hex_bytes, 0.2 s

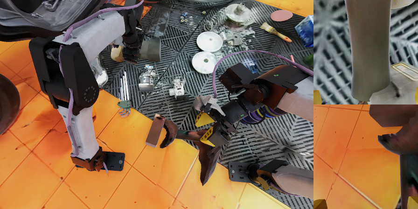R 131 415 42, -70 56 -45, 3 65 76, 66. L -118 492 433, -4 94 33, 24 -31 92, 77. Camera 563, -3 95 31, 100 3 0

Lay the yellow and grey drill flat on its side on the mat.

8008008008008008004C181070F61380C7367972D0
